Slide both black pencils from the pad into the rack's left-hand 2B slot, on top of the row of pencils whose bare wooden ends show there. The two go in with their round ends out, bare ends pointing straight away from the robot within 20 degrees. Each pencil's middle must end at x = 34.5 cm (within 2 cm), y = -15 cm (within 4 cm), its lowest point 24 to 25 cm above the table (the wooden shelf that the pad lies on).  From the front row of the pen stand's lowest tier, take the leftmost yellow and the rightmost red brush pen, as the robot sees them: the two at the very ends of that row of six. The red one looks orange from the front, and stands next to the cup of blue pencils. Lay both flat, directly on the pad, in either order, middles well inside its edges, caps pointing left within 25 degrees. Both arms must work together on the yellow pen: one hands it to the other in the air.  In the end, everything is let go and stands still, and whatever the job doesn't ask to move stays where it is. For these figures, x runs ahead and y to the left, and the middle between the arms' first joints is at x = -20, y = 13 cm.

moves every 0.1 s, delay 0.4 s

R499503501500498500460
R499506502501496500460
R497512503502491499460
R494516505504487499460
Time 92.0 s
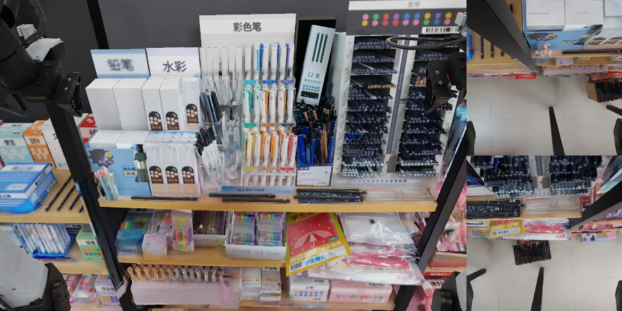C534 R595568376503589546600500493098 L415569384501590544600501495098

R491519507506481498468
R490520510509477498488
R489523513510473497500
R488523515511472497500
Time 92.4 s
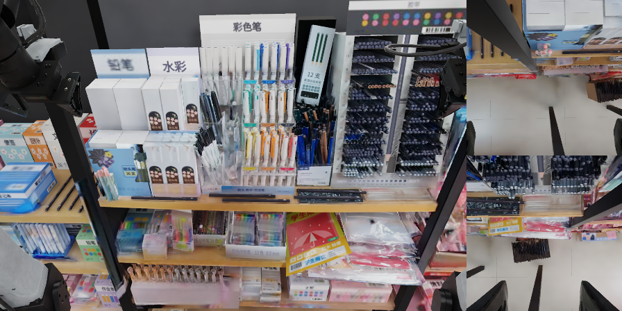C534 R594573377501590544600499498030 L415569384501590544600501495098

R487522516512470497500
R487522516513470497500
R487521516513470497500
R486521516513469498500
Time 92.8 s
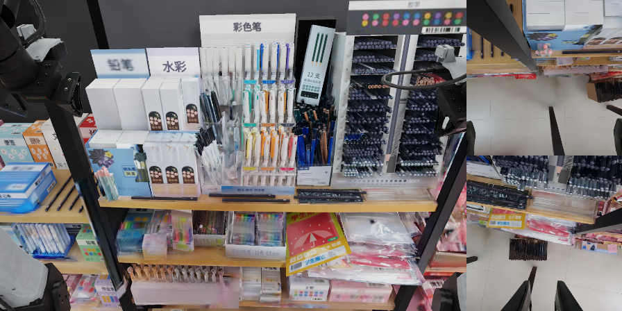C534 R592583378493588546598498519019 L415569384501590544600501495098

R485521516513469498500
R486524516512469498500
R485527515511469498500
R486528514510470498500
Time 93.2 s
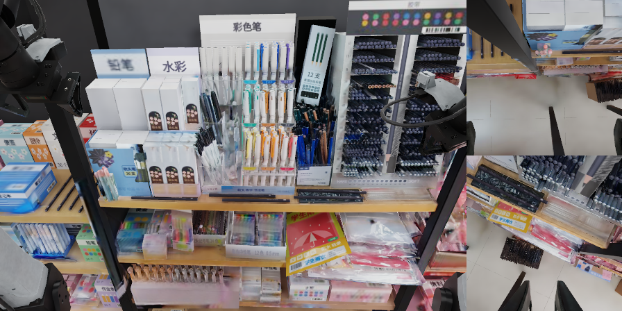C534 R589593381483586549589493544019 L415569384501590544600501495098

R485527513511470499500
R485527512510470499500
R485528512510470499500
R485528511510470499500
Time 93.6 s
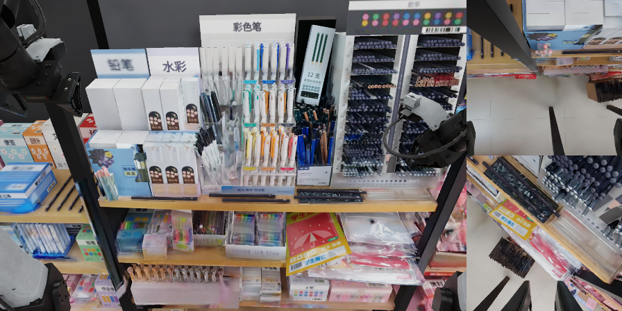C534 R586603385472583548574487566019 L415569384501590544600501495098

R484528510510470500500
R484528509510470500500
R485529511509472500500
R485530512508474501500
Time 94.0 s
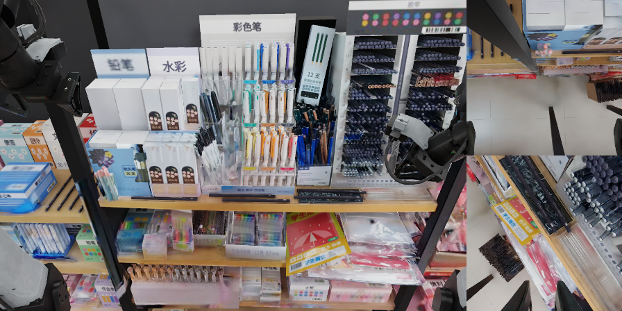C534 R584613388462582544553481583019 L415569384501590544600501495098

R486529514507478502500
R488523516506482502500
R490515517506487502500
R491504514506491502500
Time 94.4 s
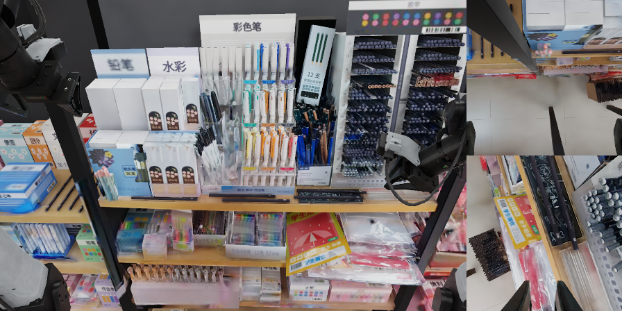C534 R582624392454581537530475592019 L415569384501590544600501495098

R492502512504493503500
R492503510503495504500
R492505509501495504500
R491506506500496505500
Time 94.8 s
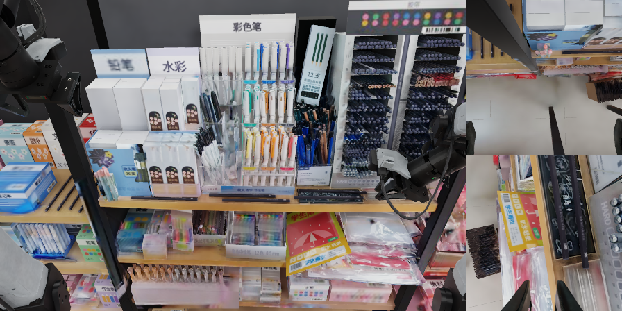C534 R581632396451580534517471594019 L415569384501590544600501495098

R492504507500496504500
R492501504500497505500
R492501504500497504500
R491502504500497505500
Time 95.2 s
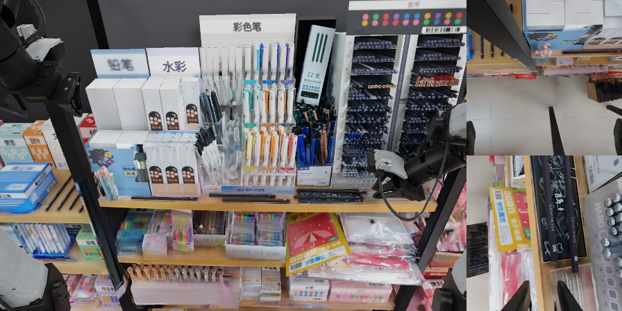C534 R581635399450580533514469594019 L415569384501590544600501495098

R492503504500497505500
R492502503500497505500
R491499501500497504500
R491497500500498504500
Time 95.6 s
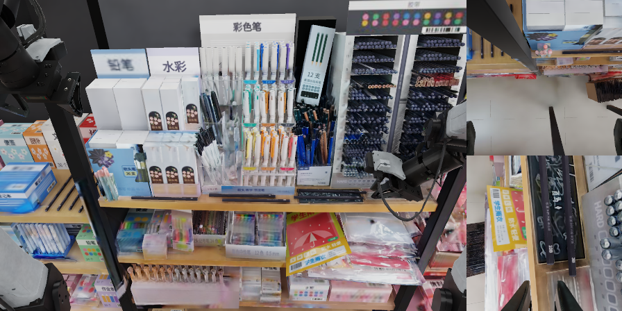C534 R581636401450580534513469594019 L415569384501590544600501495098

R491497500500498505500
R492497499499498505500
R492497498499498505500
R492497498499498505500
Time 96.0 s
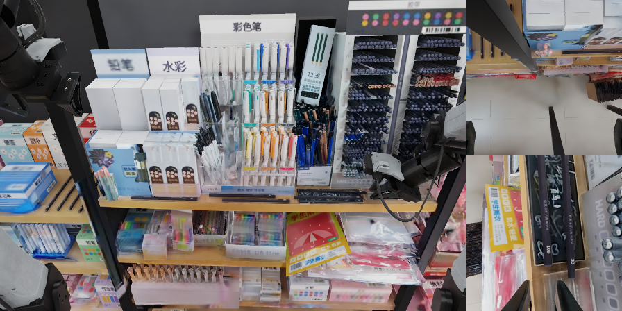C534 R581637402449580533512468594019 L415569384501590544600501495098

R492497498499498505500
R492497498499498505500
R492497498499498505500
R492497499499498505500
R492497499499498505500
R493498499499499504500
R494499497498499503500
R494500497498499503500
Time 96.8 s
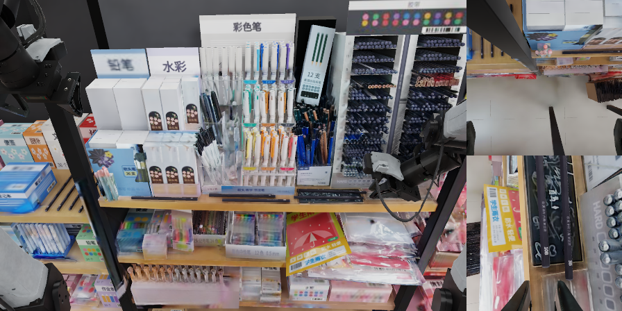C534 R581637402449579534512467594019 L415569384501590544600501495098

R494500497498499503500
R494500497498499503500
R494500497498499503500
R494500497498499503500
R494500497498499503500
R495500497498499503500
R496500497
R498499498
R498499499
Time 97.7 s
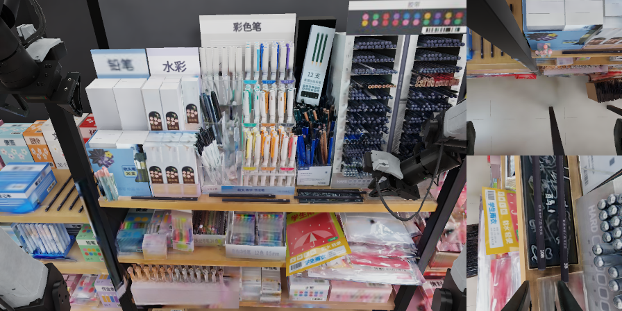C534 R580636402448578534512467594019 L415569384501590544600501495098

hold
hold
R497502501500499500500
R494505503501498500500
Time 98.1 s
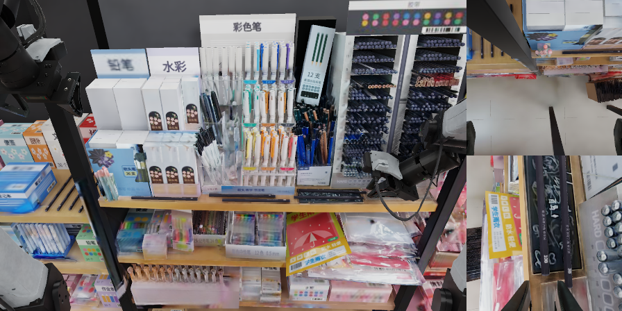C534 R579637402446578533512468594019 L415569384501590544600501495098

R492509505
R493510507502497500500
R495509507
R497507507503499499500
R498505509504499499500
R498505509504499499500
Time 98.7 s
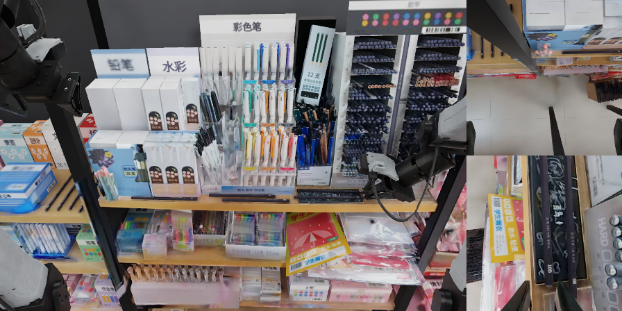C534 R577639402445578531509469595019 L415569384501590544600501495098

R499506508503499499500
R501504509504500499500
R501501507504500499500
R502500506503500499500
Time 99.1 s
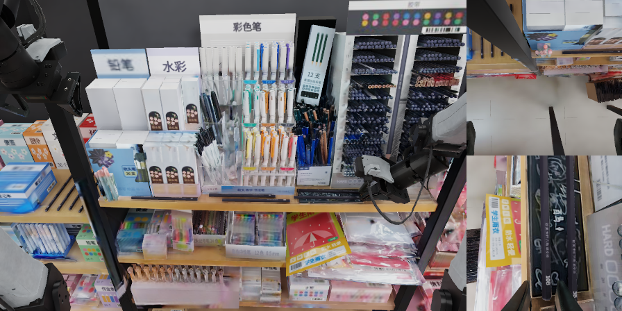C534 R575641404445577531507467594019 L415569384501590544600501495098

R501500504
R501500503
R501500503
R501500502
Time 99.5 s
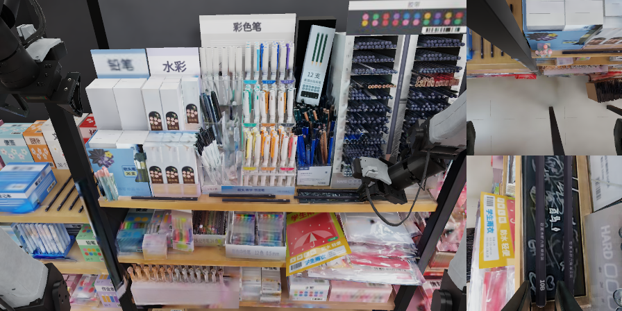C534 R575642405445577532507466594019 L415569384501590544600501495098

hold
hold
hold
hold
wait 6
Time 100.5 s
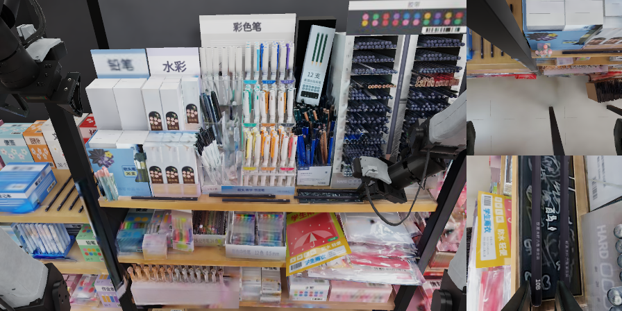C534 R575642406445577533507465593019 L415569384501590544600501495098

R500504499
R499507498498500500500
R499510496497500501500
R499511495496500501500
R499509496497500500500
R500509495497500500500
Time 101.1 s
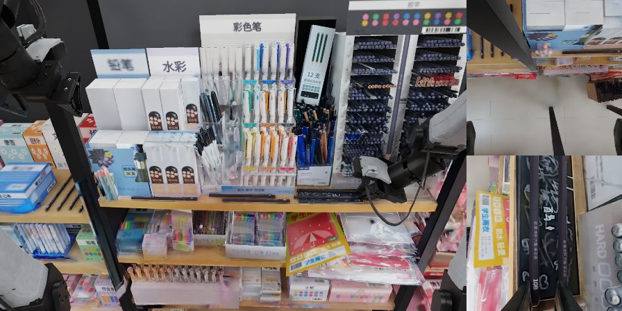C534 R575642406445577533507464593019 L415569384501590544600501495098

R501509495496501499495
R501510494496501499495
R501510494496501499493
R501510494496501499494
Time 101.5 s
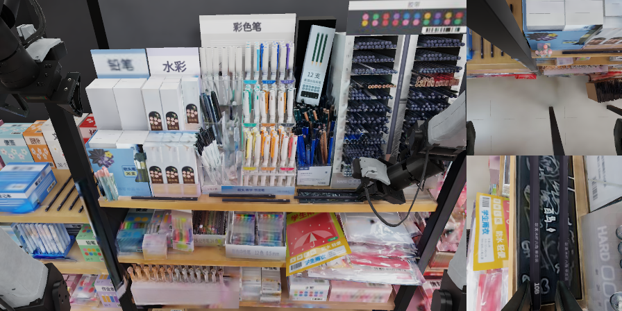C534 R575643406444576533507465593019 L415569384501590544600501495098

R501511494496501499495
R501511494496501499495
R501511493496501499495
R501511493496501499495
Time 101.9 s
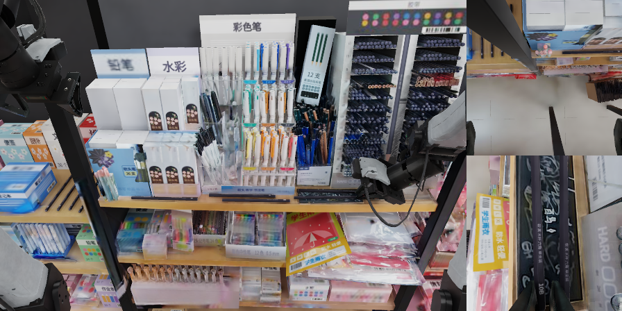C534 R575643406444576533507465593008 L415569384501590544600501495098

R501508495497501499495
R502504496498501498495
R502496498500501498506
R503488500502501498500
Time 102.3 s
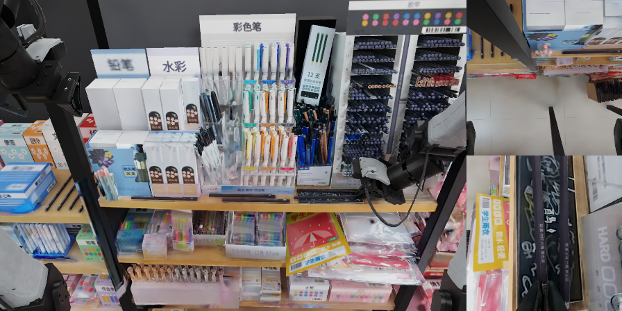C534 R575643406444576533507465593006 L415569384501590544600501495098

R503479498503501500500
R502471497504501501500
R502468497505501502500
R501470496504501503500
R501480495502501503500
R501487495
R500490496
R501490496
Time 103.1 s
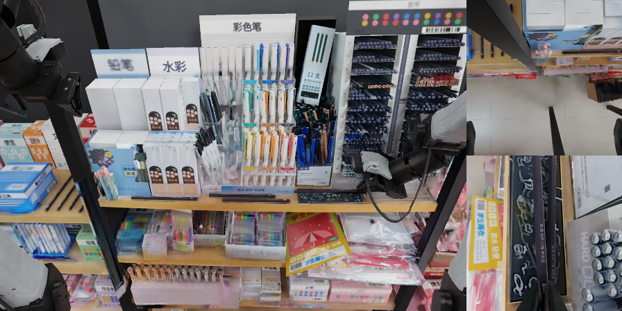C534 R575636407444574536507460592006 L415569384501590544600501495098

R501490497
R501490497
R501490497
R501490497
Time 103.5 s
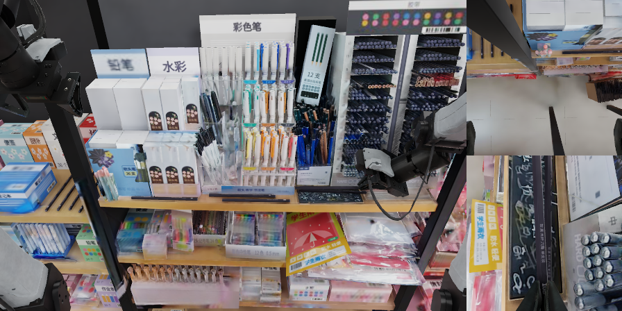C534 R575636406443574536508461592006 L415569384501590544600501495098

R501490497
R501490497
R501490497
R501491497
R501496497
R500500497
R499502497
R499502498
R499502498
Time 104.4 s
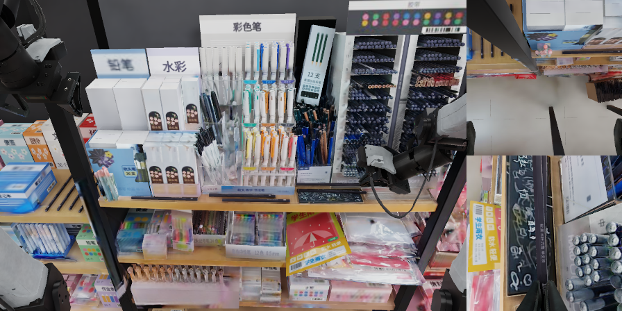C534 R575633406443573538508459591006 L415569384501590544600501495098

R499502498
R499502498
R499502498
R500502498
R500502498
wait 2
R500495495499502500500
R500489490499503500500
R500478481497508501500
R500469475496513502500
R501467471493519503500
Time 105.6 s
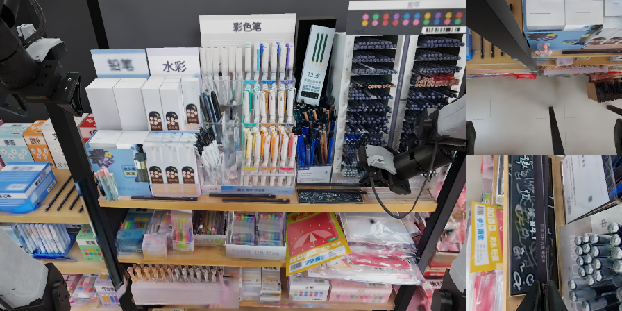C534 R575633406442573537509460591006 L415569384501590544600501495098

R502469470491524503500
R503475472489527503500
R504480473487529504500
R505482474487531504500
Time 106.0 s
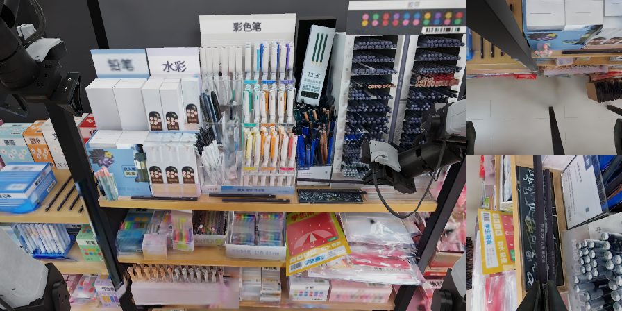C534 R574623398444571542517460590006 L415569384501590544600501495098

R505482474486531504500
R504481475487531504500
R504480477487531504500
R506478479486532504500
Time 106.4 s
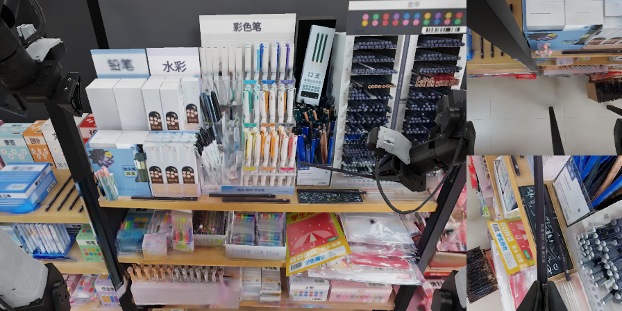C534 R574613389452572550540467586006 L415569384501590544600501495098

R507475481486532504500
R509467487487533504500
R510459491489533503500
R510457492489533503500
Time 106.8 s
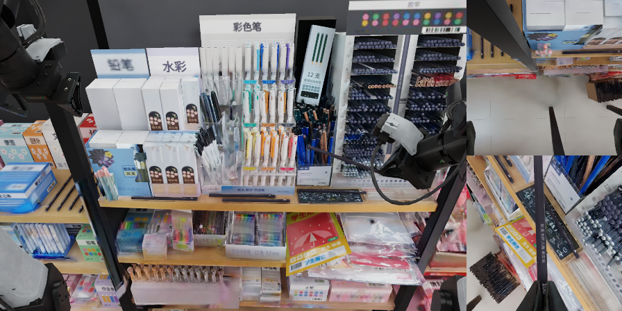C534 R573604380462574555563477574006 L415569384501590544600501495098

R510458490489533502500
R511460489489534502500
R512461488489534502500
R513462489489534502500
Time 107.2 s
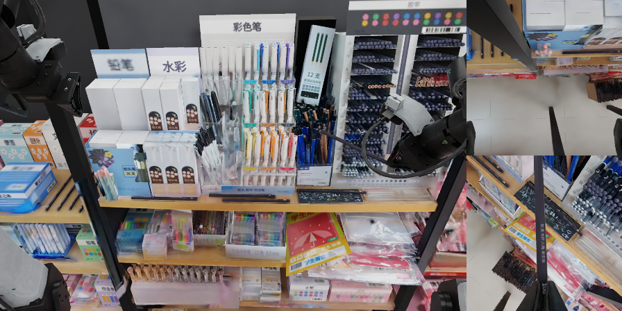C534 R573592376473578556581487557006 L415569384501590544600501495098

R513463489489534502500
R512465491489533501500
R512467492489532501500
R512476499491527500500
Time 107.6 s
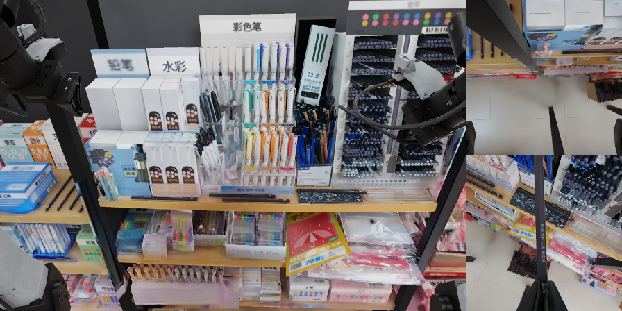C534 R573577373484582555594495534006 L415569384501590544600501495098

R512484505492523499500
R511493509494516497500
R509497512496511497500
R508498513499507496500
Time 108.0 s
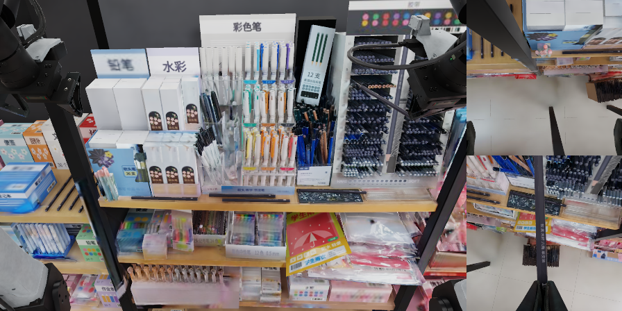C534 R573565370493586550600502509006 L415569384501590544600501495098

R507497515500505496500
R506496514502504496500
R506496516502504496500
R506496516503504496500
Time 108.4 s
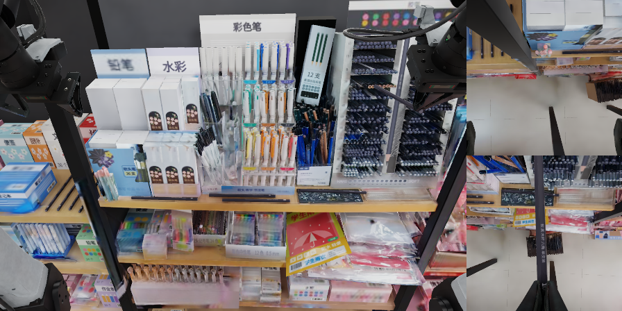C534 R575564371498590543600503499006 L415569384501590544600501495098

R506495515503503496500
R506495513503503496500
R506495512503503496500
R506495511503503496500
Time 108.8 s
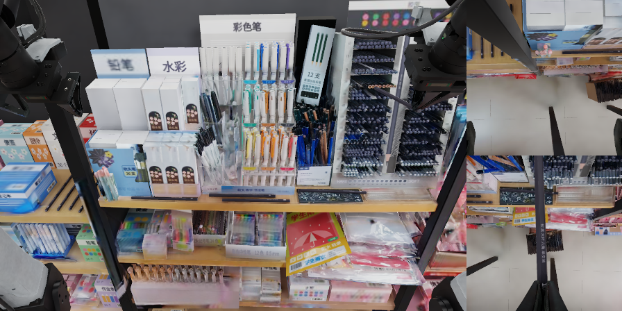C534 R575564373498591542600503498006 L415569384501590544600501495098

R506496511503503496500
R506496511503503496500
R506496511503503496500
R506496511503503496500
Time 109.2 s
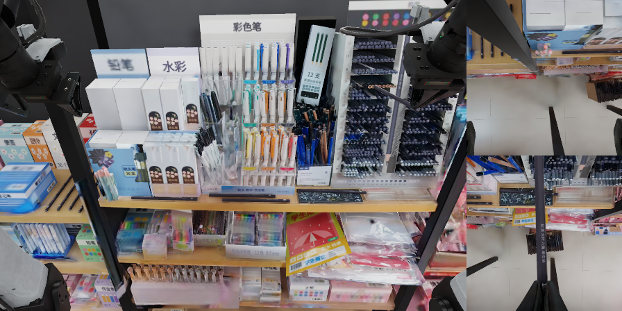C534 R575564373498591541600503497006 L415569384501590544600501495098

R506496511503503496500
R506496511503503496500
R505496509503502496500
R504497507503502497500
R502497506503501499500
R501497505
R500497504
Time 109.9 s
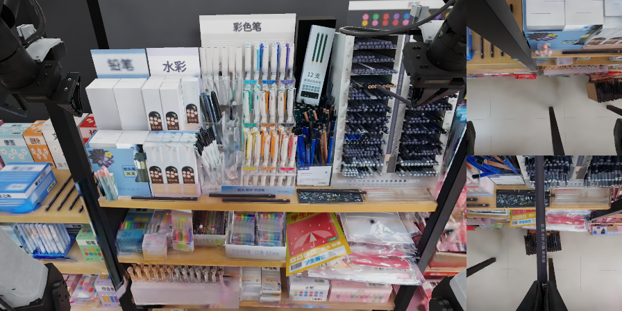C534 R576564375501591542600501496006 L415569384501590544600501495098

R500497504
R500497504
R500498504
R500497504
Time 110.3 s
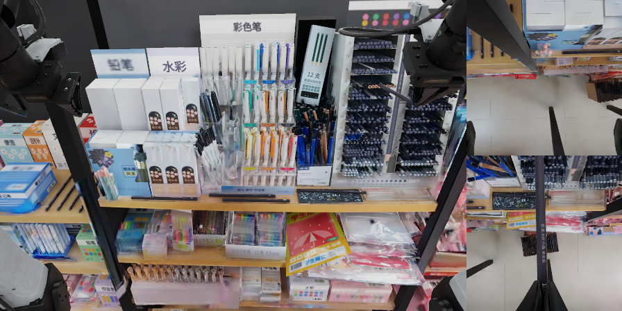C534 R576564375502591542600500495006 L415569384501590544600501495098

R500497504
R500497504
R500497504
R500497504
R500498504
R500498506
R500498507
R501498510
R501498513
R501498515501501500500
R501499515
R501499514
R501500514500501499500
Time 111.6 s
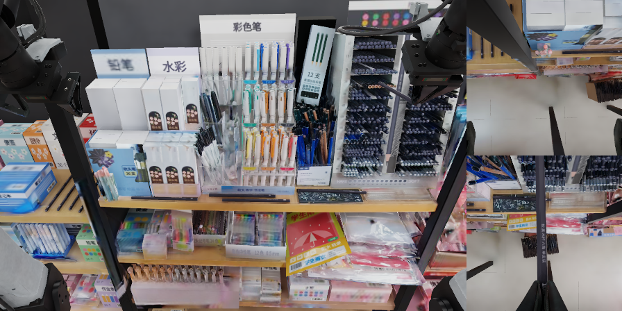C534 R576563377502590543600500495006 L415569384501590544600501495098

R502500515
R502501517
R502503517499501500500
R502503519
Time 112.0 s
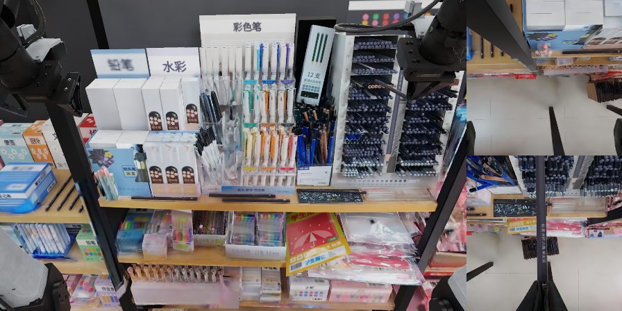C534 R576564381502591542600500495006 L415569384501590544600501495098

R502503520
R502503519499501500500
R501501520
R501500520501501500500
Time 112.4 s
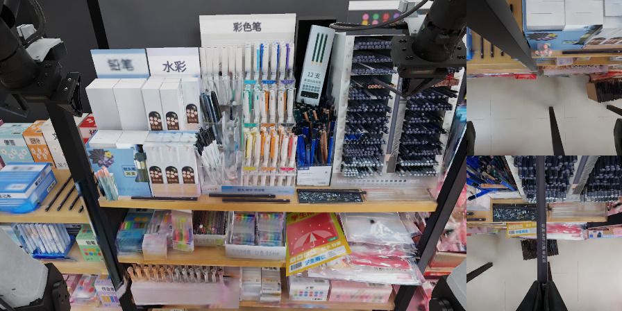C534 R576564386503591541600499494006 L415569384501590544600501495098

R502501517503501500500
R503499517507501500500
R504498518511501500500
R504499521515500500500
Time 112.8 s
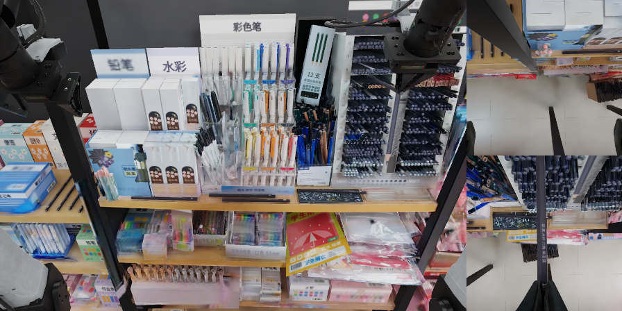C534 R575565393503591541600499494006 L415569384501590544600501495098

R504497519519500499500
R505493519521499499500
R505490521523499499500
R505487526525499498500
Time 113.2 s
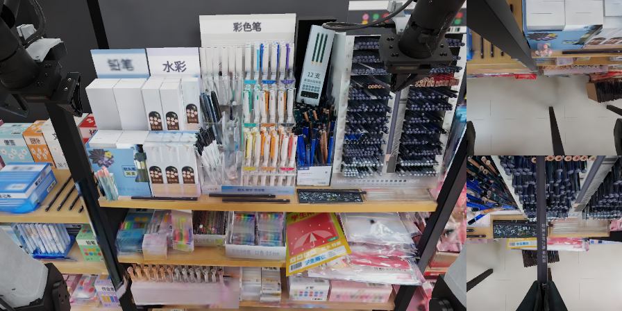C534 R576567397503590544600500493006 L415569384501590544600501495098

R505485529527499498500
R505482530528499498500
R505479531528499498500
R505476532527499498500
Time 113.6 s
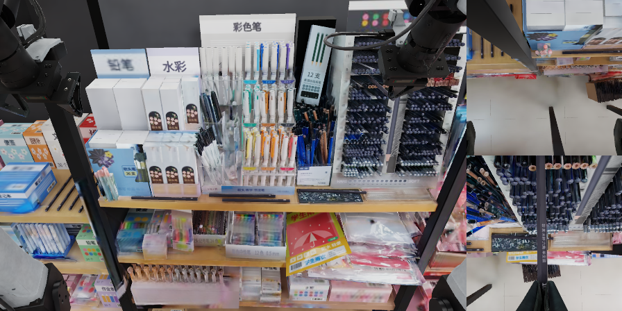C534 R576571398503584554600500494006 L415569384501590544600501495098

R505475534523499499500
R505481531515500499506
R504491528507500499500
R503499527501499499506
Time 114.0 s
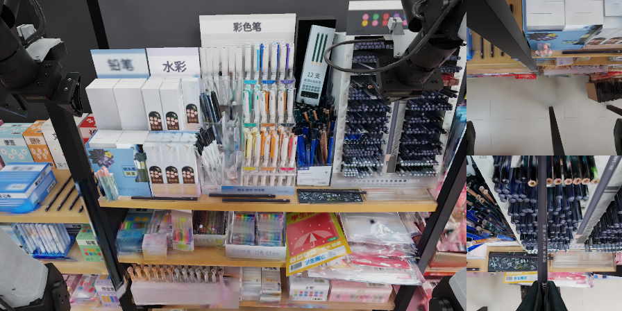C534 R577573404503574567600500495003 L415569384501590544600501495098

R500500500500500500500
R500500500500500500500
R500498496
R501498500
